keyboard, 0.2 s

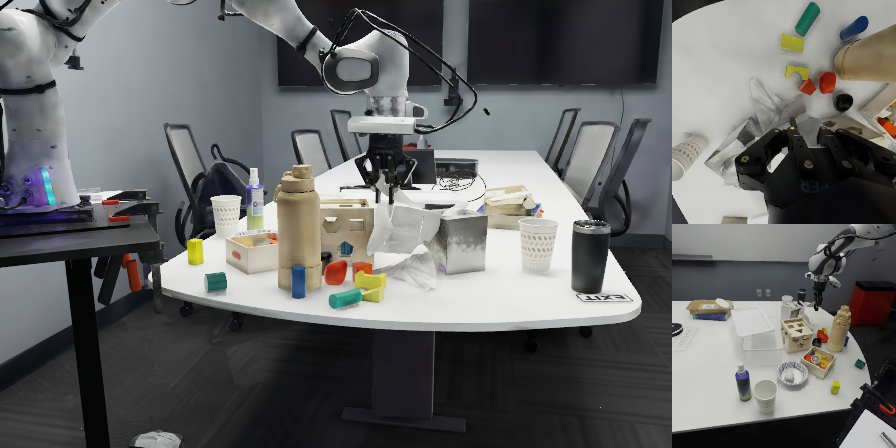R 104 221 1325, -2 100 0, -95 -2 30, 25. Camera 403, 0 20 98, 100 1 0

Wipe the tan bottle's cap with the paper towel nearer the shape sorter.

> a3 r47 s4 x25
